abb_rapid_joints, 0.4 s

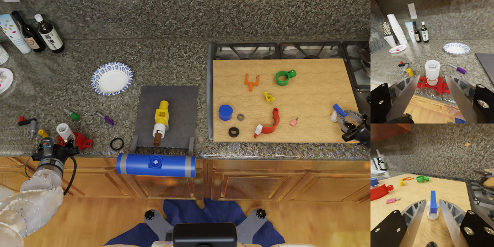R joints 92 -3 -122 -69 93 -16 45, 517 -515 110, 88 39 -26, 40 -91 0, 28. L joints 89 56 -41 -126 -129 -26 1, 446 507 139, 86 21 -47, 19 -98 -10, 58. Camera -12 0 1031, 49 6 -87, 0 -100 -7
T_ROB_R: MoveAbsJ [92.1,-3.5,-121.6,-68.7,93.2,-15.7,45.5], vmax, fine, tool0;
T_ROB_R: g_MoveTo 27.8;
T_ROB_L: MoveAbsJ [89.5,56.5,-41.4,-126.2,-128.9,-26.5,1.2], vmax, fine, tool0;
T_ROB_L: g_MoveTo 58.5;

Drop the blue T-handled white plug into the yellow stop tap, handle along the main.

T_ROB_R: MoveAbsJ [94.2,0.9,-118.5,-67.3,87.7,-12.7,44.5], vmax, fine, tool0;
T_ROB_R: g_MoveTo 27.9;
T_ROB_L: g_MoveTo 58.9;
